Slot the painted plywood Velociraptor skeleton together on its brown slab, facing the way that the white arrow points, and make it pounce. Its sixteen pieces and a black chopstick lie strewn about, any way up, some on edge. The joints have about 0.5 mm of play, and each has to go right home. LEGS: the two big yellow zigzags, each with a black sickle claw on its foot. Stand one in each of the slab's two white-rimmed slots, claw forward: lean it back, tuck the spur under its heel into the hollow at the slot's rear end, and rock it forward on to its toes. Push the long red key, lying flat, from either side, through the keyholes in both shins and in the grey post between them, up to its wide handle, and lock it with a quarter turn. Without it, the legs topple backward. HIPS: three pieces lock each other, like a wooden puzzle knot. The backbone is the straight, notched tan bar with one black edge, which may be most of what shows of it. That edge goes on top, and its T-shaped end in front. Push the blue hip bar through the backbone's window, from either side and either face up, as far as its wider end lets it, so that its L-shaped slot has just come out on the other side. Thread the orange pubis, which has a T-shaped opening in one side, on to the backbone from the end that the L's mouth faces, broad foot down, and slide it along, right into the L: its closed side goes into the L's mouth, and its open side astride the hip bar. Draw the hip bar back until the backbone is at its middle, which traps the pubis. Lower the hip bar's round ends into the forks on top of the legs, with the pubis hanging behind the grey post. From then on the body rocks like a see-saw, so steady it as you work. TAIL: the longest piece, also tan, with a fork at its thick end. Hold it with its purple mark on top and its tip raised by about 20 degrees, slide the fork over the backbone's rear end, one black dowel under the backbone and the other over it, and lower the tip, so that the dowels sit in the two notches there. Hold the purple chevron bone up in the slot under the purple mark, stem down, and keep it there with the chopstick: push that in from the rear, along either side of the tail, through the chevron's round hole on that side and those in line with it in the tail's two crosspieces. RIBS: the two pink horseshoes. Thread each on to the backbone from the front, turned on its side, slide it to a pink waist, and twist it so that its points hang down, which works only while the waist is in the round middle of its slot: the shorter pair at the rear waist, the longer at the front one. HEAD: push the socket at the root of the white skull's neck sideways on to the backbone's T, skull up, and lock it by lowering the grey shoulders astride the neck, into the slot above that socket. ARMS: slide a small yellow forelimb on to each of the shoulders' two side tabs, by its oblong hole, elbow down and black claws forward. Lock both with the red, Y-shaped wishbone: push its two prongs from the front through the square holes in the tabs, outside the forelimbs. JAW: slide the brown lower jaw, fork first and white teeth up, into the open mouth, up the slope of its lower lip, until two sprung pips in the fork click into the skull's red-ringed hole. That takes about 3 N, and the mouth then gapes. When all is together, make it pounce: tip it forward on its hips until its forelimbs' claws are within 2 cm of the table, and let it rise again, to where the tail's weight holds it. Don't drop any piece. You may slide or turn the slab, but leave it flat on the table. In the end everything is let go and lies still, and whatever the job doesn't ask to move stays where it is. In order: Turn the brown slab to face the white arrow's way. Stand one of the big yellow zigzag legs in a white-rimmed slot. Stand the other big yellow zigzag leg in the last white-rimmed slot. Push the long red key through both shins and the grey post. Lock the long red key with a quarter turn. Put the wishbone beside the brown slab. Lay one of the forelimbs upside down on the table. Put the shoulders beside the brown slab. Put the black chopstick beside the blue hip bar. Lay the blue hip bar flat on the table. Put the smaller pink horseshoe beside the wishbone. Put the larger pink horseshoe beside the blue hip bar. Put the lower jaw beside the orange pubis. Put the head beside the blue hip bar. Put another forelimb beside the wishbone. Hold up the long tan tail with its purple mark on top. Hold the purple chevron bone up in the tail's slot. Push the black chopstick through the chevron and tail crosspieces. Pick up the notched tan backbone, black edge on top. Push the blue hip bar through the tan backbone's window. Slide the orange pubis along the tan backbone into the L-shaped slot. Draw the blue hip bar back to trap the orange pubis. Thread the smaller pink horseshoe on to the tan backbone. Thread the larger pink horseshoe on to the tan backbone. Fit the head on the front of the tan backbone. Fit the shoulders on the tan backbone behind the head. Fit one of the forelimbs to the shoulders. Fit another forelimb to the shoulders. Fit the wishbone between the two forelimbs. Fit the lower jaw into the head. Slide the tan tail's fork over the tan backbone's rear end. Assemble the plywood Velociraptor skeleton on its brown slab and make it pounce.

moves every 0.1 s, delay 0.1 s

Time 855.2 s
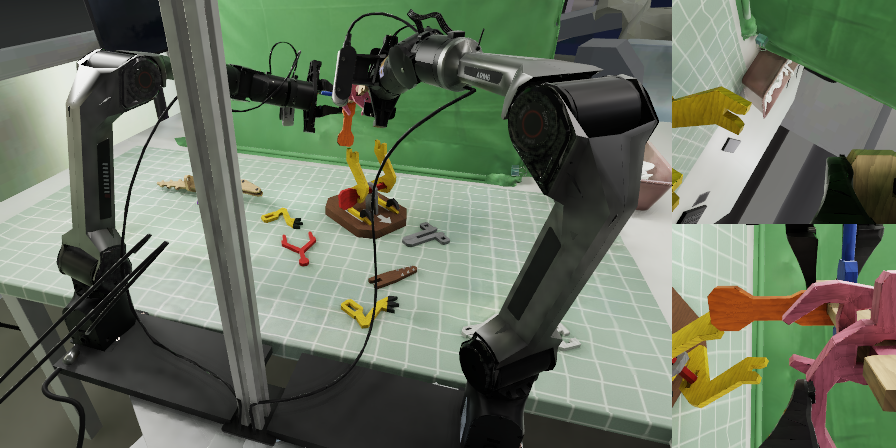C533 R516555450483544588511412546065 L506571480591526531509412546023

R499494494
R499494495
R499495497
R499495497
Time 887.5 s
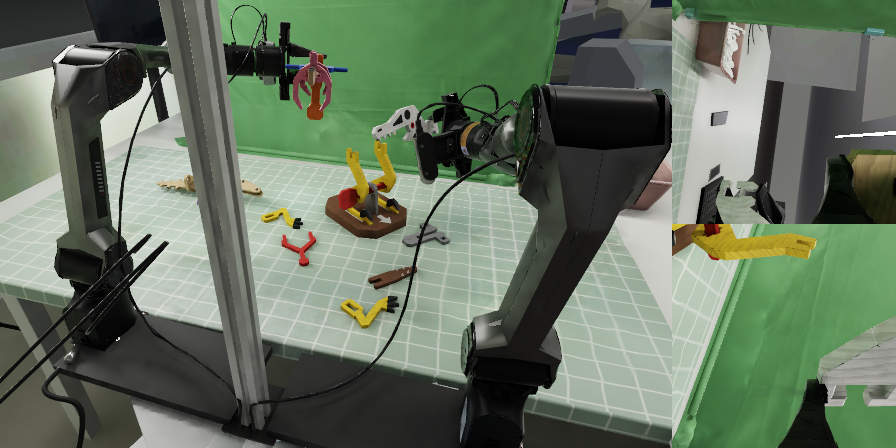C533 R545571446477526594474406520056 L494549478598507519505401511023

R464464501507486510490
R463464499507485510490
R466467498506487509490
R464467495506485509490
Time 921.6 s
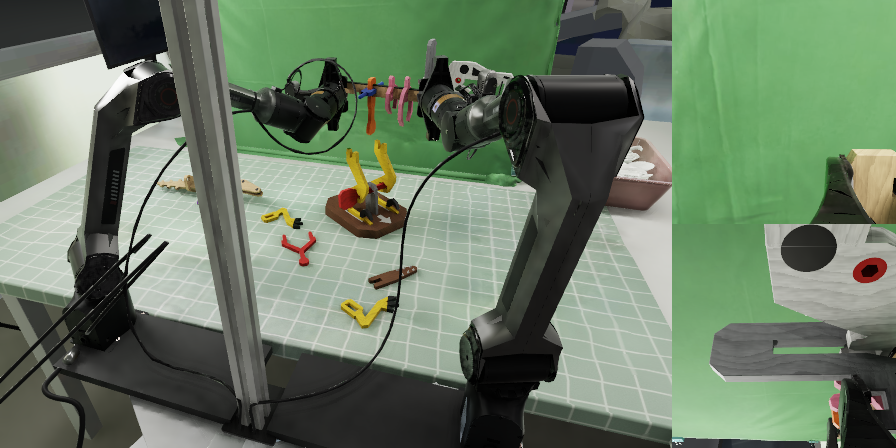C533 R541557460490499599502600501022 L503563492527498596496400499023

R500508500
R500507500
R501507500
R501507500
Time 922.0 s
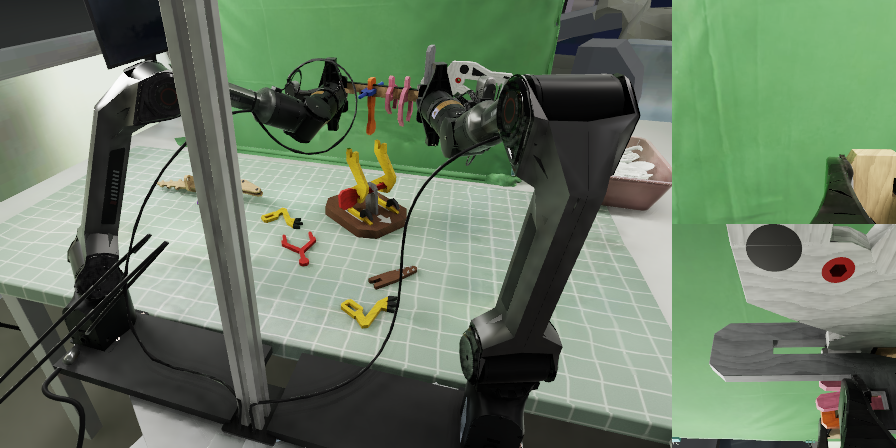C533 R541560460490499599502600501022 L503563492527498596496400499023

R500507500
R501508500
R501509500
R501508500
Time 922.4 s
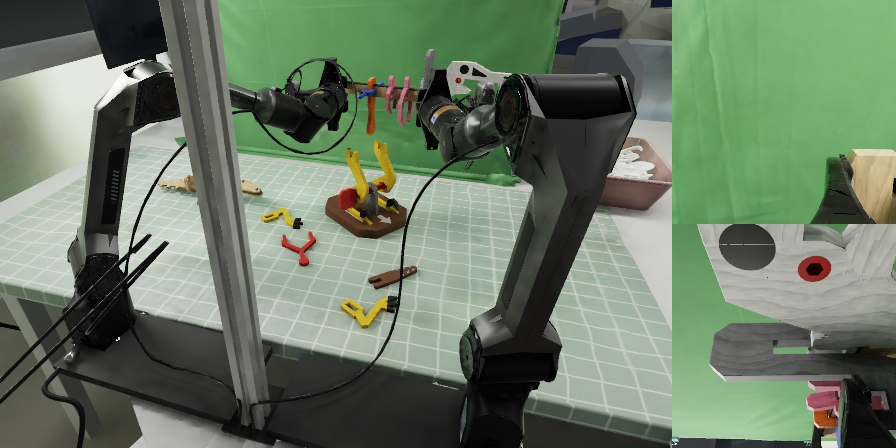C533 R541562460490499599502600502022 L503563492527498596496400499024

R501508500
R501509500
R501507500
R501505500
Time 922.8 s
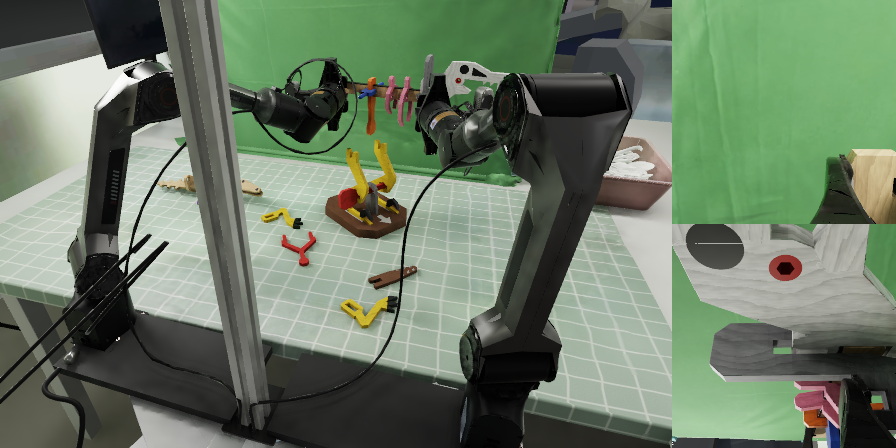C533 R541564460489499599502600502022 L503563492527498596496400499024

R501502500
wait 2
R503502499
R504503499501501500490
R504504499
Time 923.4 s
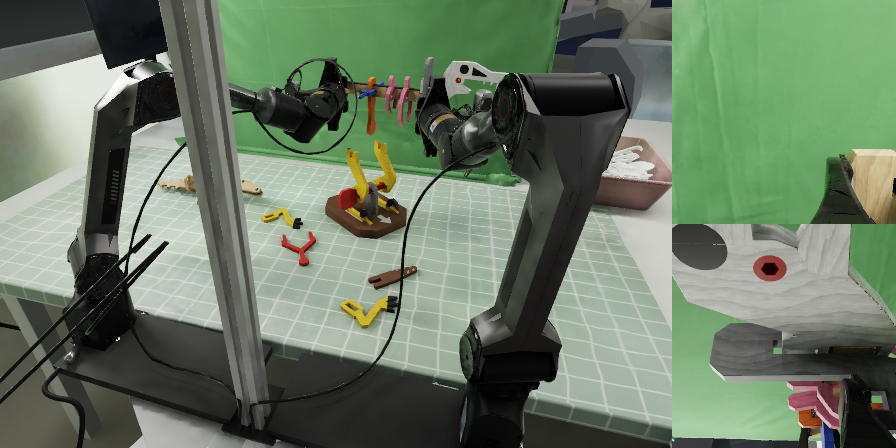C533 R541565460490499599502600502022 L503563492527498596496400499024

R503504500
R502504500
R502503500
R502501500
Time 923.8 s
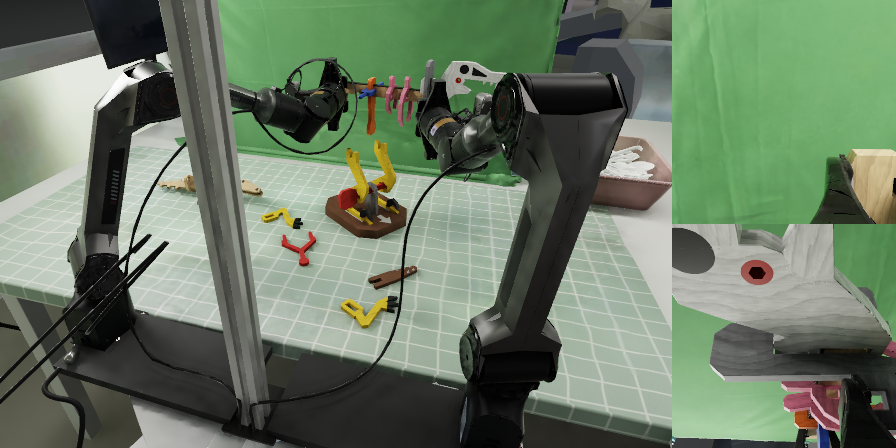C533 R542566460490498599502600502022 L503563492527498596496400499024

hold
R502500500
R502500500
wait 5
R502503500500499499490
R502506500
R502507500
R501509501
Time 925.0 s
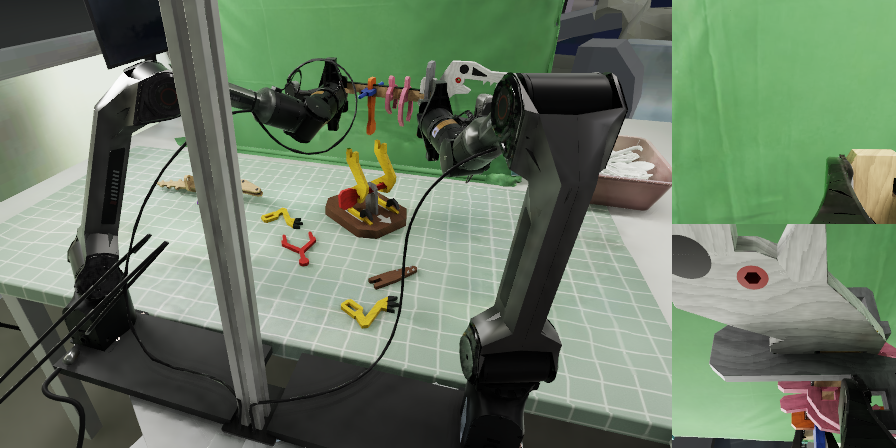C533 R542567460490497599503600503022 L503563492527498596496400499024

R500510501
R500512501
R501513501
R501515501
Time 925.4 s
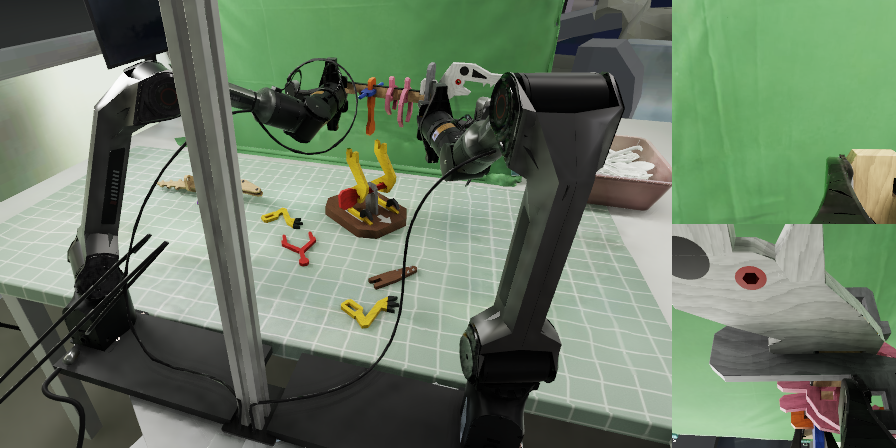C533 R542568460489496599502600505022 L503563492527498596497400498023

R500514501497500499490
R500513500497500499490
R500512500496500499490
R500512500496500499490
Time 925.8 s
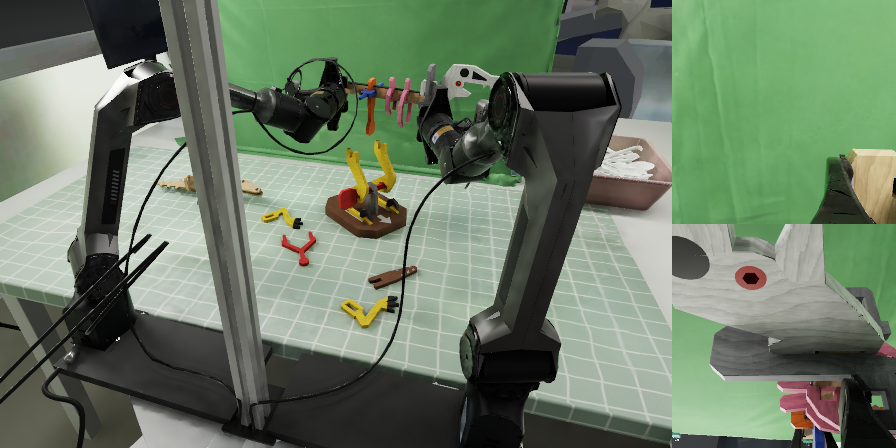C533 R542568460489495599502600506022 L503563492527498596497400498023

R500512500496500499490
R500512500496500499490
R500511501496500499490
R500510501497500499490
R500509501497500499490 L499498499
R500508500 L499497499
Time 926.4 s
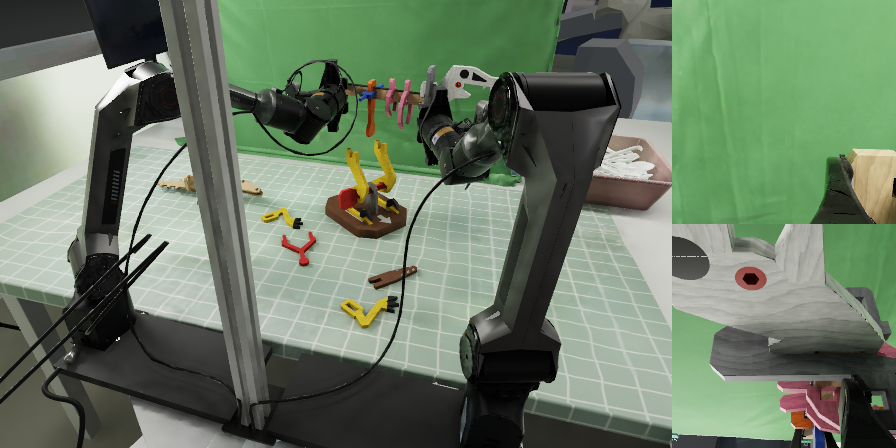C533 R542569460489495599502600505022 L503564492527498596497400499023

R500507500 L499497500
R500506500 L499496500
R500500500500500500490 L499496500
R500500500 L500496500
L500496500
L500497500
R499499500 L500497500
R499496499498500499490 L500497500
R498494499 L500497500
R497491499 L499497500
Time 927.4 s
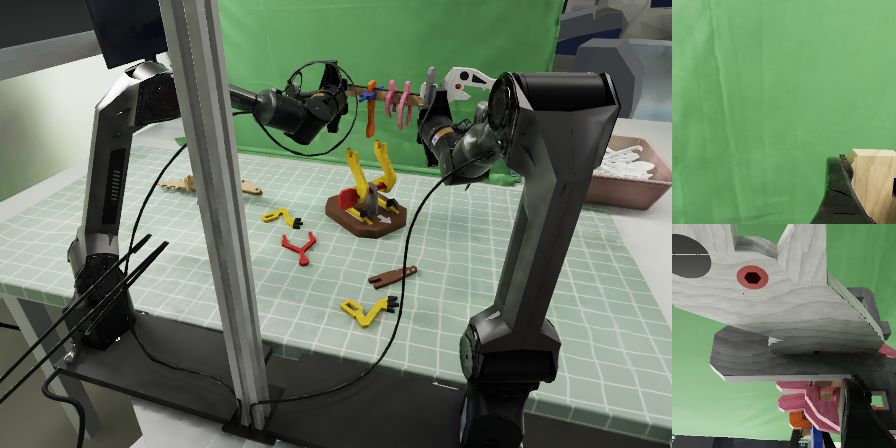C533 R543570460489498599503600503022 L503564492527498596497400499023

R496485499
R496483499503499502490
R495483499503499502490
R496483500503499503490
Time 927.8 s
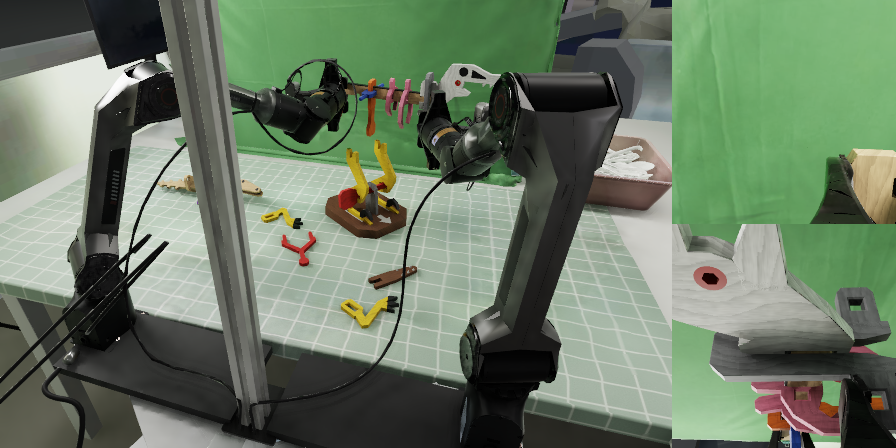C533 R543572460490502599505600499022 L503564492527498596496400499024

R496483500504499503490
R496483500504499503490
R496485499504499502490
R497488499503500502490 L501502500
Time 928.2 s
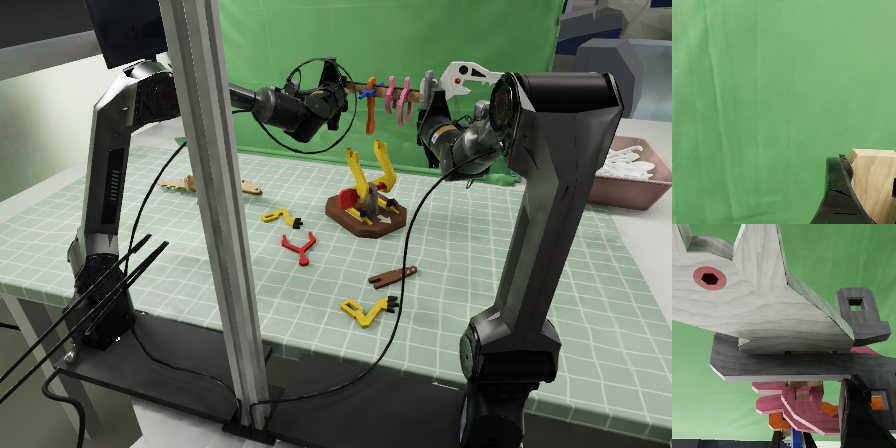C533 R542571460489501599505600499022 L503563492527498596495400499024

R498490500503500502490 L501504500
R499492500 L501505501
R499493500 L500504501
R499493500 L501504501
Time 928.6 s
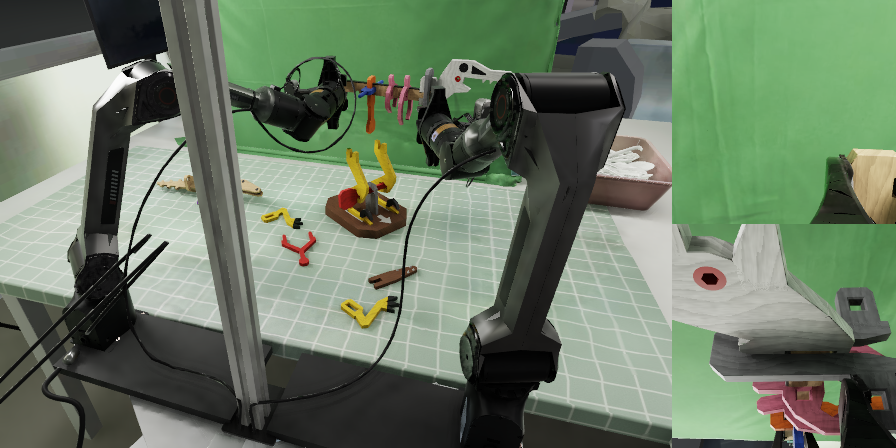C533 R542570460489501599504600499022 L503562492527497596494400499024

R499493500 L501504500
R499494500 L501504500
R499495500 L500504501
R499495500 L500504501
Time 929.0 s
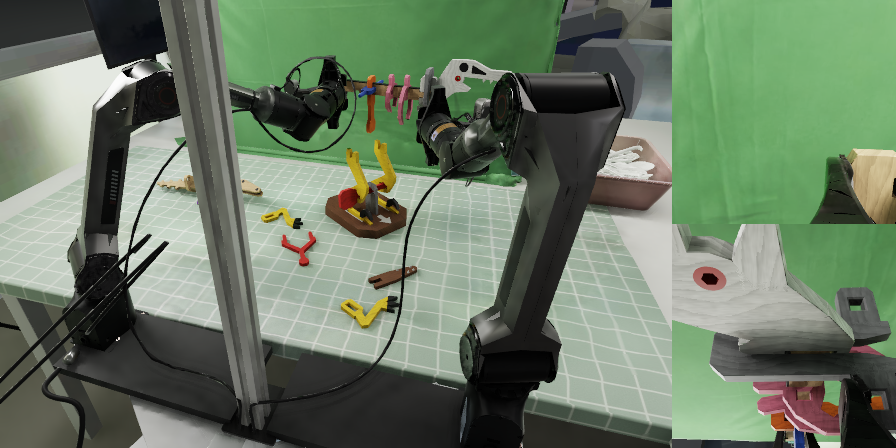C533 R542570460490501599504600500022 L503562492527497596494400499024

R499495500 L500504500
R500496500 L501504500
R500496500 L501504500
R500497500 L500504500
R500497500 L500504500
R500497500 L501504500
R500498500 L501504500
R500498500 L501503500
R500498500 L501503500
R501498500 L501503500
R501498500 L500503500
R501500500 L500503500
R500503500 L501503500
R500505500 L501503500
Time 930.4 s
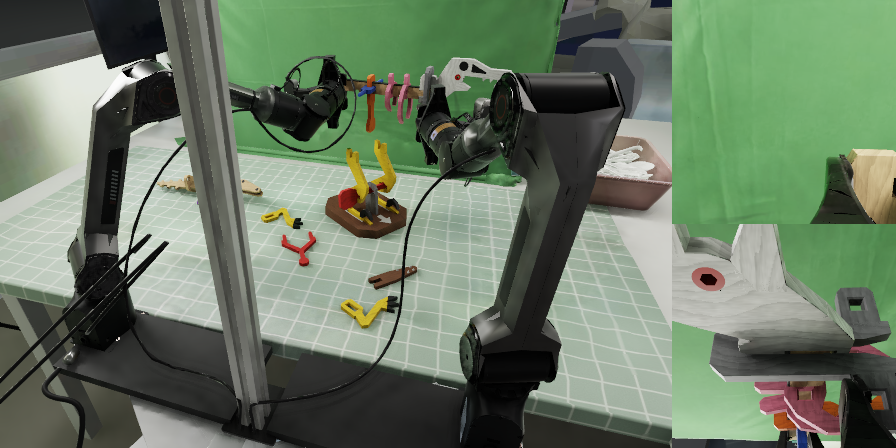C533 R542569460489500599503600501022 L502562492527497596494400498023

R501508500 L501503500
R502512501 L501503500
R502517501498500498490
R502522501495500497490 L500496500
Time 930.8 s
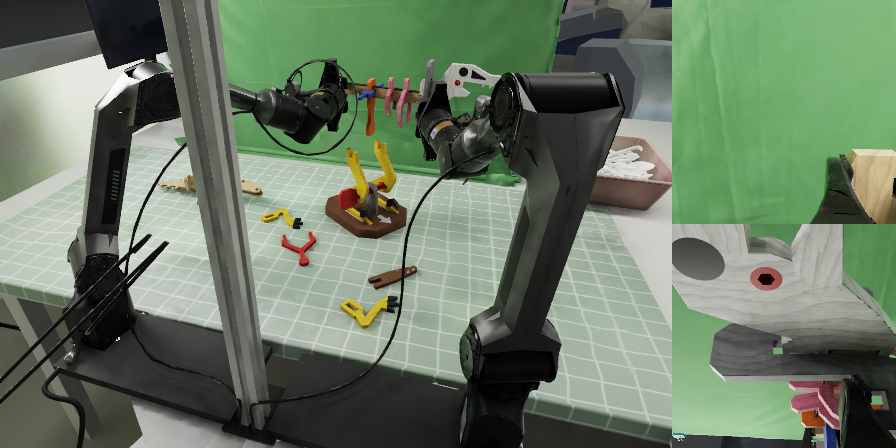C533 R542566460489494599500600506022 L503564492527498596496400499023

R502522501495501497490 L500496500
R502521501494501496490 L500496499
R502521500494501496490 L500496499
R502521500494500496490 L500496499
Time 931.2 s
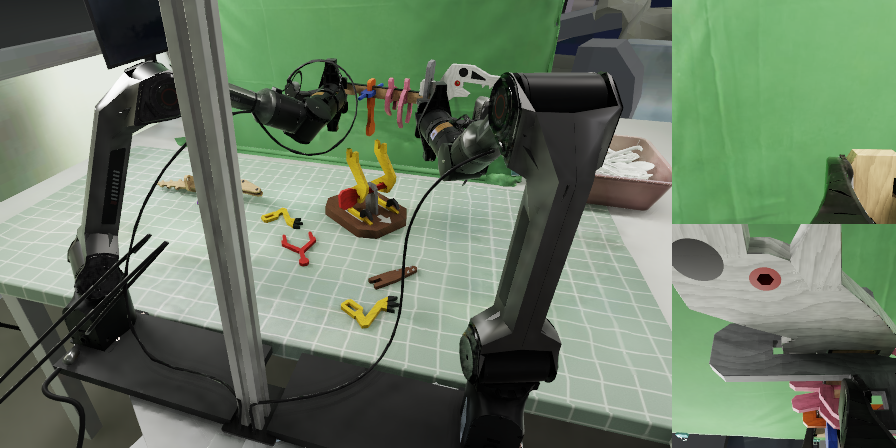C533 R541566460489494599500600506022 L503564492527498596497400499023

R501521501494500496490 L500497500
R502520501494501496490 L500497500
R502518500495501496490 L500497500
R502516500495500497490 L500497499
R501514500496500498490 L500496500
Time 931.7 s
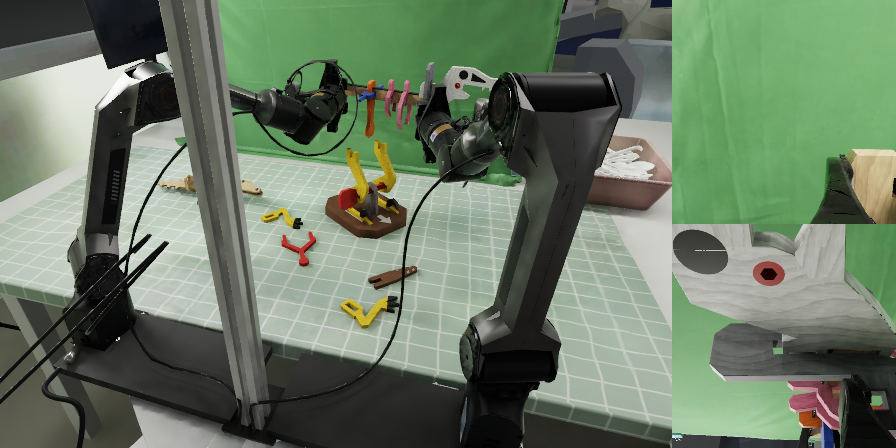C533 R542568460489495599501600505022 L503564492527498596498400499023

R501512501496500498490 L499494500
R500510501497500499490 L499494500500500497490
R500508500 L499493500500500497490
R500507500 L499493500500500497490
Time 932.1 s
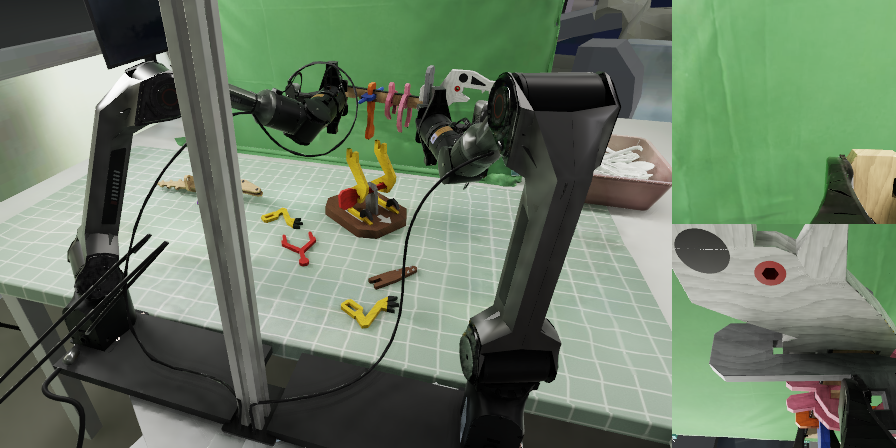C533 R542569460489496599502600504022 L503565492527499596499400500023

R500506500 L499493500501500497490
R500505500 L498493500501499497490
R500504500 L498494500501499497490
R500504500 L498494500501499497490
R500502500 L498494500
R500501500 L498495500
R500500500 L498495500
R500498500 L498495500
R500497500 L498495500
R500496499 L499495500
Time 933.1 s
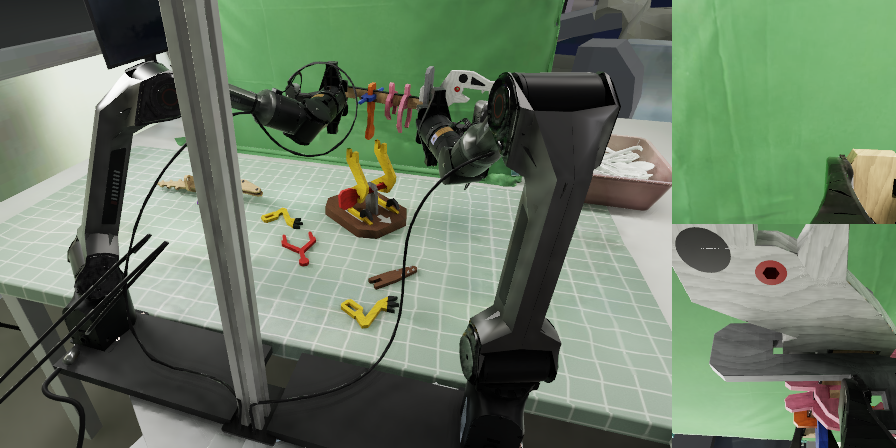C533 R542569460489496599503600504022 L503565492528499596498400500023

R500496499 L499496500
R500495499 L499496500
R500494499 L499497500
R500494499 L499497500
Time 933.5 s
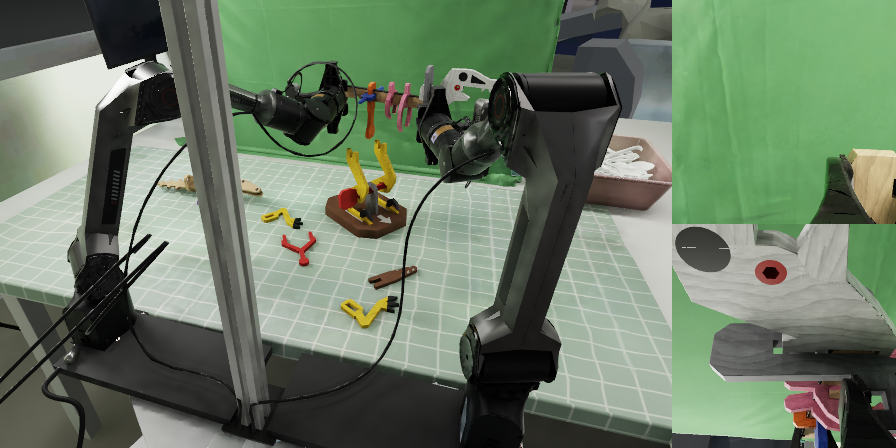C533 R542569460489497599504600504022 L503565492527499596497400500023

R500492499 L499498500
R499487499502500503490 L501505500499501504490
R500484499502500504490 L501506500499501504490
R499483499502500504490 L501506500499501504490
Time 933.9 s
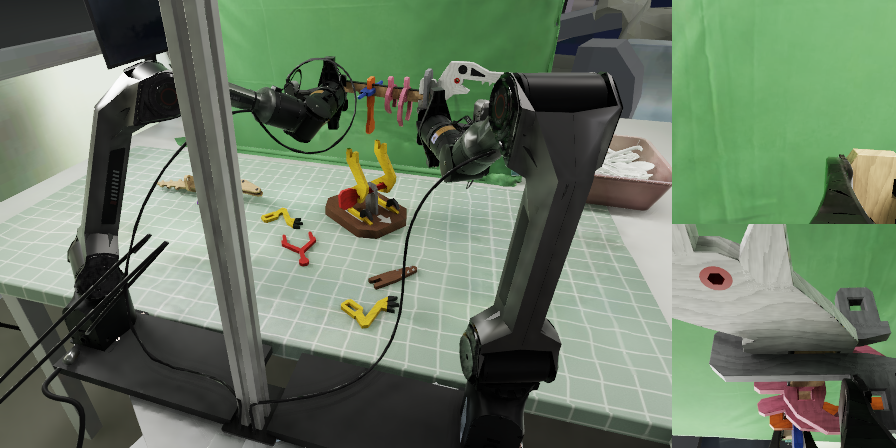C533 R542571460489500599506600500022 L502562492526497596493400499024

R500483499503500504490 L502506500499501503490
R500483499503500504490 L502506500499501503490
R500483499503500504490 L502505500500501503490
R500483499503500504490 L502505500500501503490
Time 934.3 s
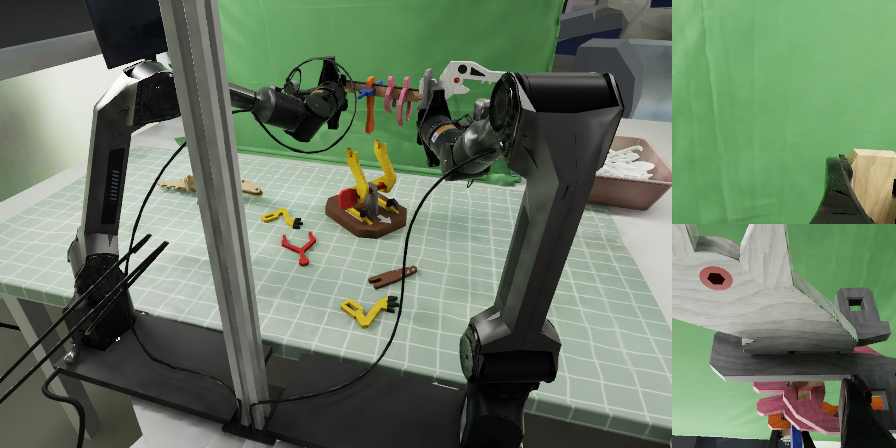C533 R542570460489501599507600500022 L502562492526497596494400499024

R499483499503500505490 L502505499
R499484500504500505490 L502505499
R499486500504500504490 L501505500
R499487500504500503490 L501504500
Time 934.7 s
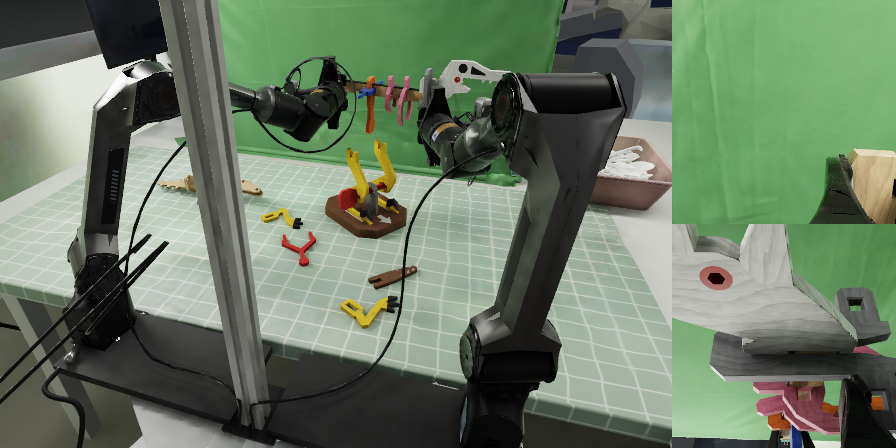C533 R542570460489502599506600498022 L503562492527497596494400499024

R499488500504500503490 L501505500
R499489500503500503490 L501505500
R499490500503500502490 L501506500
R500491500503500501490 L501506500
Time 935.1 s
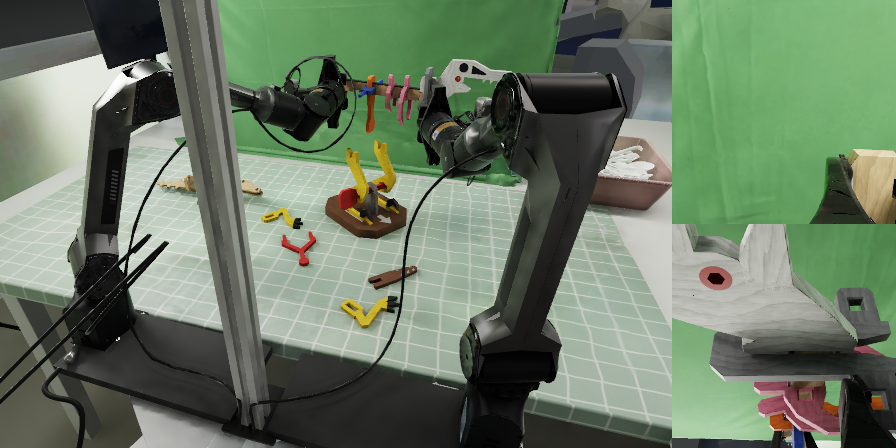C533 R542569460489502599505600499022 L503562492527497596494400498024

R500492500 L500506501
R500493500 L500505501
R500493500 L500505501
R500494500 L501505500
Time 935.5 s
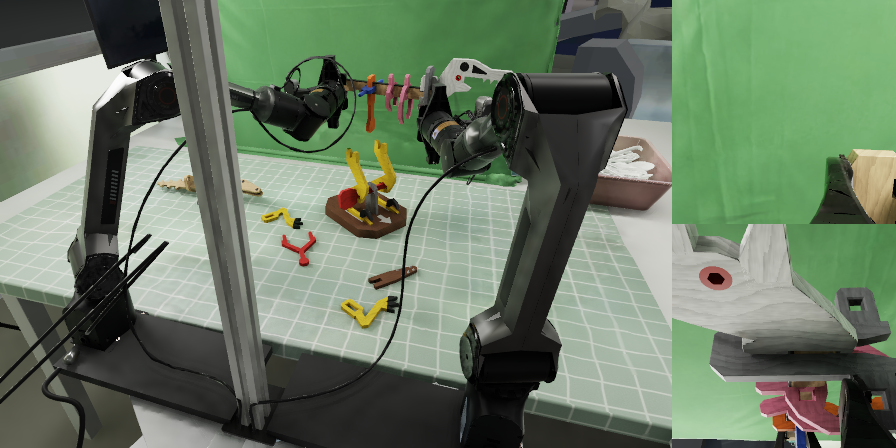C533 R542569460489501599504600499022 L503562492527497596494400498024

R500495500 L501504500
R500495500 L500504500
R500496499 L500504501
R500496499 L500504501
R500496500 L501503500
R500497500 L501503500
R500497500 L501503500
R500498500 L500503501
L501503500
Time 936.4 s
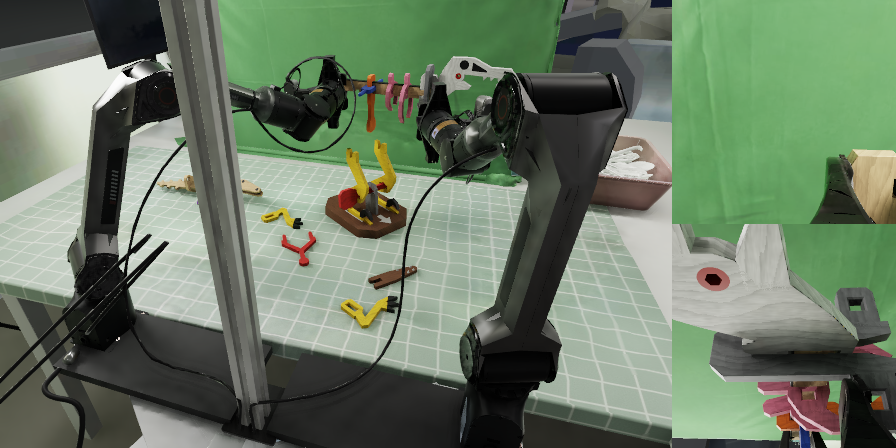C533 R542568460489500599503600500022 L503562491527497596493400498024

L501503500
R500507500
R500512500496500499490 L499494500500500497490
R500512500496500499490 L499493500500500497490
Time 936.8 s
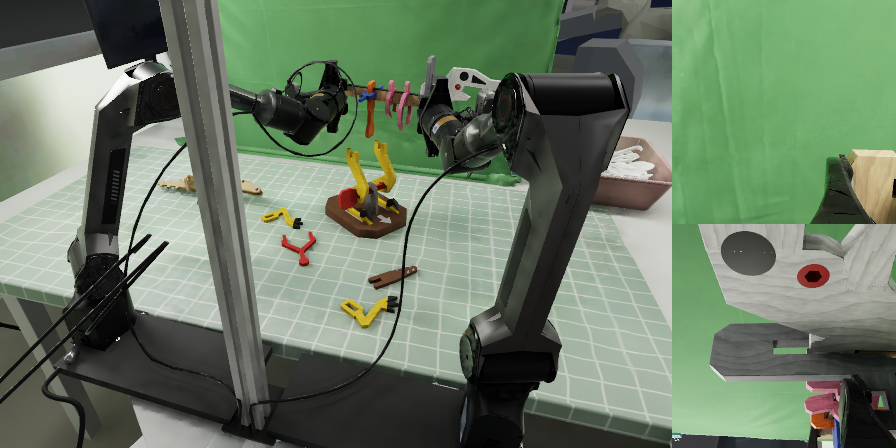C533 R542564460489496599502600504022 L503564492527498596498400499024

R500511500496500499490 L500494500
R500511500496500499490 L500494500
R500509500 L500494500
R500507500 L500495500
R500505500 L499496500
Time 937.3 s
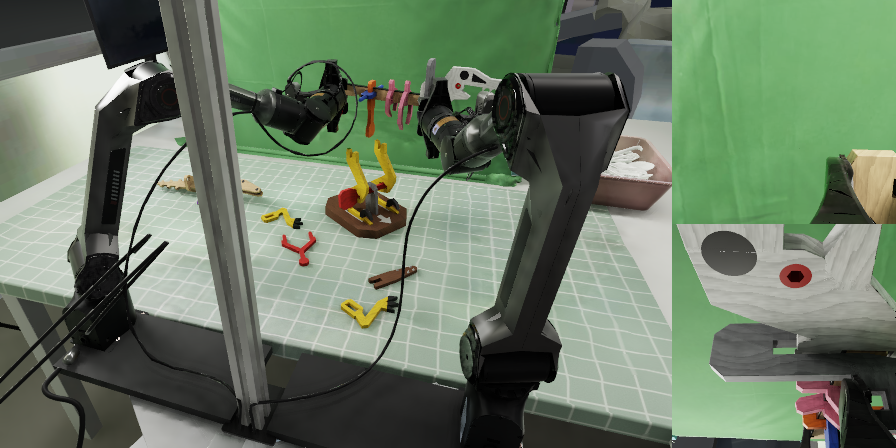C533 R542566460489498599502600502022 L503564492527498596497400499024

R500505500 L499497500
R500504500 L500497499
L500498499
hold
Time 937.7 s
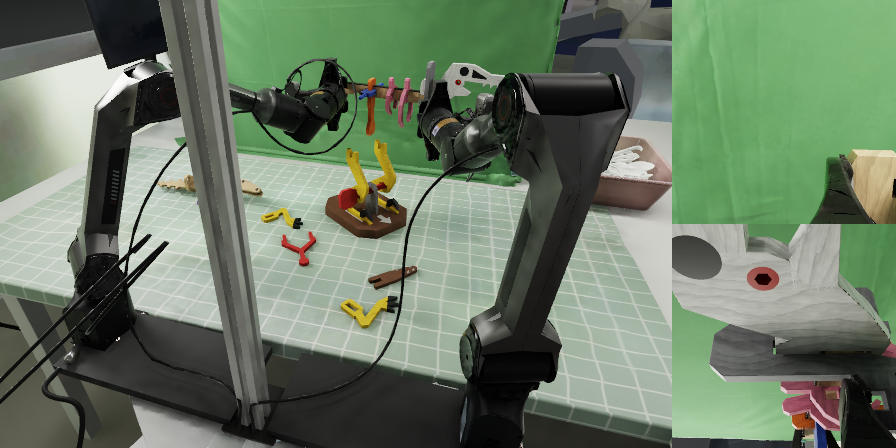C533 R542567460489499599503600501022 L503563492527498596496400499024

hold
hold
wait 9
R499500501502500501490
R497501502503500501490
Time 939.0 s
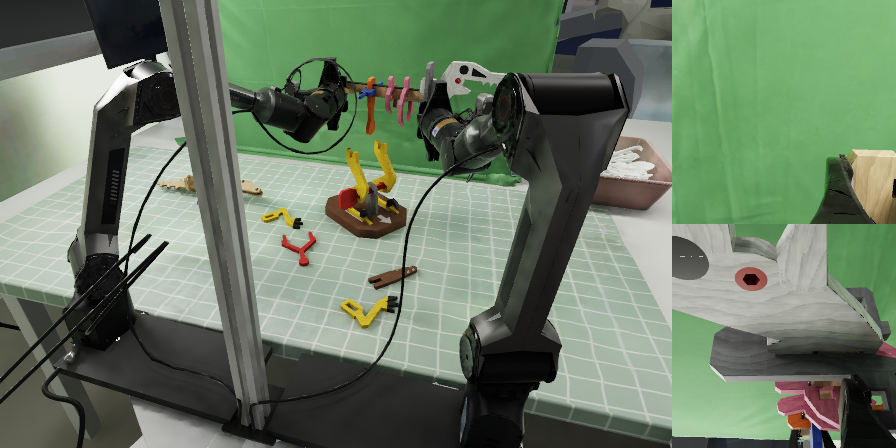C533 R542567460489499599503600501022 L503563492527498596495400499024

R497502501503500501490
R498503500
R498503500
R498503500
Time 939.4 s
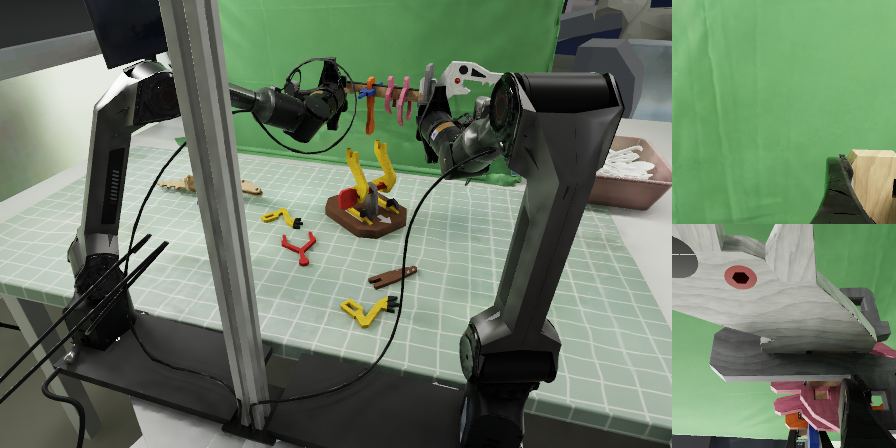C533 R542568460489498599503600503022 L502563492527498596496400499024

R498502500
R498503500
R499503500
R499504500
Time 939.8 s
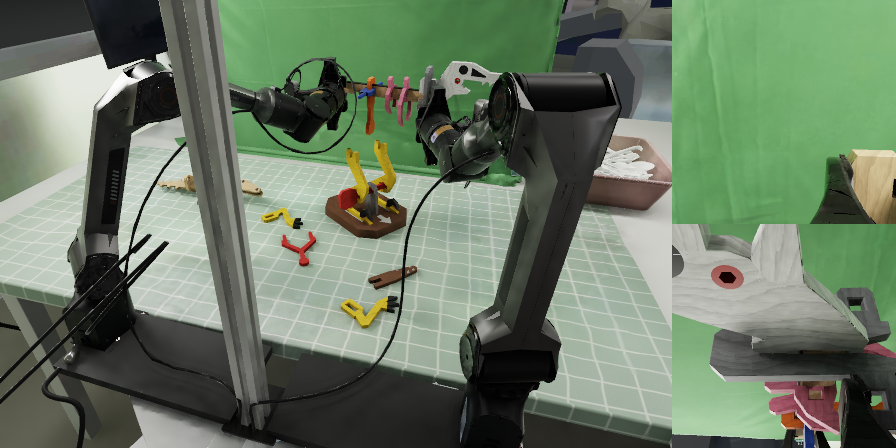C533 R542569461489497599503600503022 L502563492527498596496400499023

R499504500
R500504500
R500503500
R500503500
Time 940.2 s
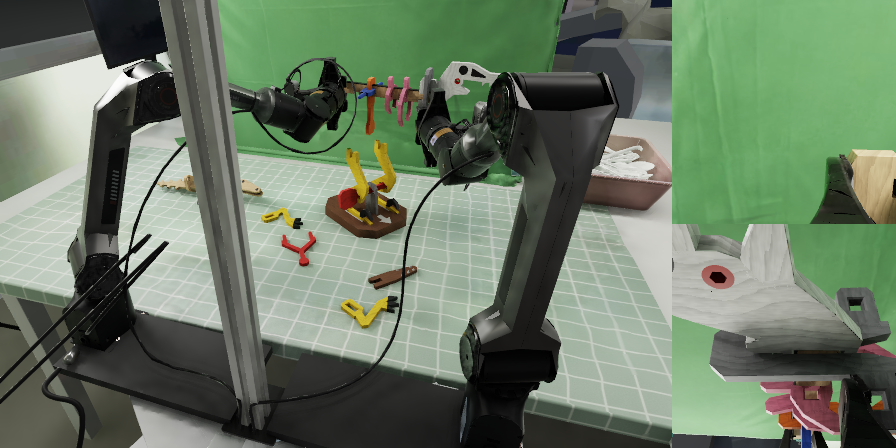C533 R542570461489497599503600504022 L502563492527498596496400499023

R500503500
R500503500
R500502499
R500503499
R500502500
hold
